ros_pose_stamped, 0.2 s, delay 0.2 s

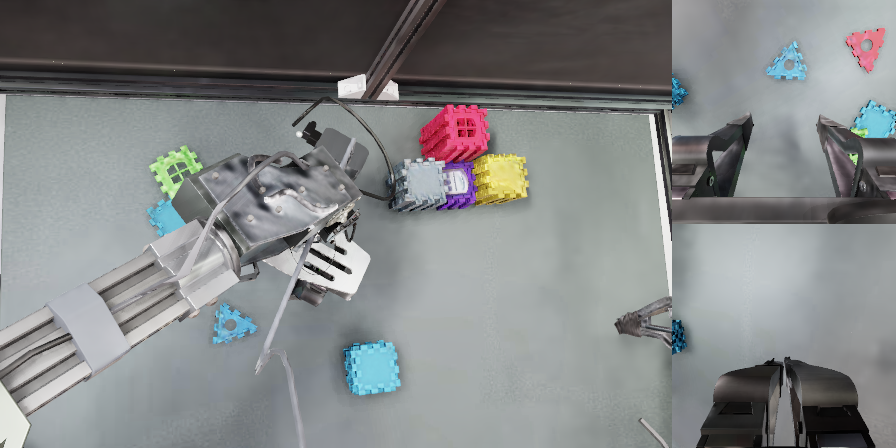R 133 -256 105, 8 43 -90, 2 -90 -43, 0. L 207 128 79, -19 11 -98, 50 87 0, 54. Camera 144 192 713, 16 -20 -96, -5 -98 20
right_pose: {position: {x: 0.1328, y: -0.2557, z: 0.1047}, orientation: {x: -0.975, y: -0.002, z: -0.041, w: 0.218}}
right_gripper: {position: 0.0000}
left_pose: {position: {x: 0.2066, y: 0.1283, z: 0.0792}, orientation: {x: -0.258, y: -0.960, z: -0.028, w: 0.104}}
left_gripper: {position: 0.0543}

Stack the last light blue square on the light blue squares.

left_pose: {position: {x: 0.2698, y: 0.2027, z: 0.0670}, orientation: {x: -0.406, y: -0.908, z: -0.048, w: 0.089}}
left_gripper: {position: 0.0552}
